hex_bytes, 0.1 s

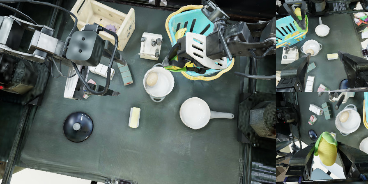R 89 438 158, -60 80 7, 80 60 -2, 43. L -47 404 115, 77 63 -14, -18 0 -98, 66. Camera 699, 0 98 20, 100 0 0

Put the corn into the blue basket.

89E87780F7877E47B26C97EC8047DE80080080001B
